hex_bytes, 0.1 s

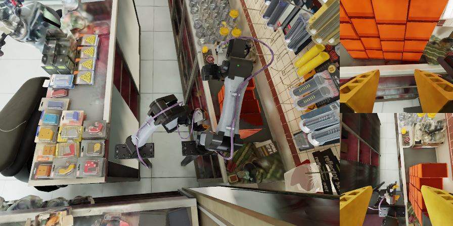R 225 680 442, -3 88 48, 100 1 5, 93. L 236 979 323, 96 26 6, 6 -2 -100, 65. Camera 994, 2 94 35, 100 -3 0

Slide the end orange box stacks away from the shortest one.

8008008008008008000008008008008008008004EA
